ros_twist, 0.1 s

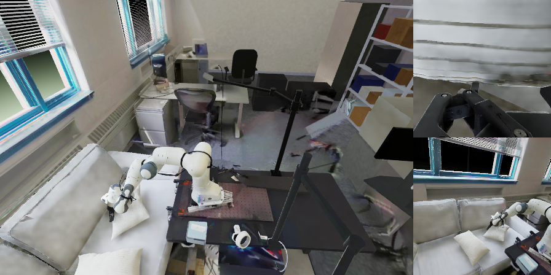R 720 34 71, 32 13 -94, -46 89 -4, 71. Camera -103 888 1506, 6 -81 -59, -100 -7 0

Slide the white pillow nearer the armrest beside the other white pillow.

twist: {linear: {x: 0.009, y: -0.133, z: 0.004}, angular: {x: 0.11, y: -0.06, z: -1.00}}
gripper: {position: 0.070}
